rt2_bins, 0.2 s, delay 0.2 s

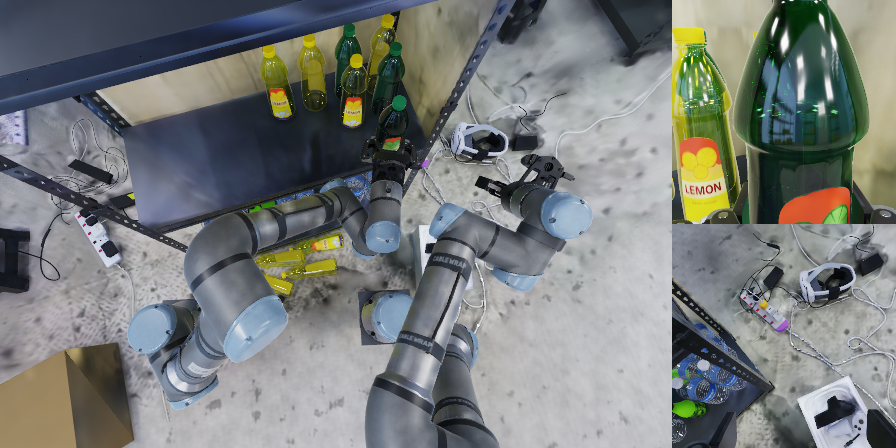R 302 -578 840, 48 -8 -87, -41 -90 -14, 87. L 464 -314 861, 97 -16 -18, -17 -99 0, 65. Camera 3 -151 1677, 26 -1 -97, -4 -100 0

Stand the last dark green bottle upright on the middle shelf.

0 128 128 128 128 128 128 1 140 126 125 128 129 128 179
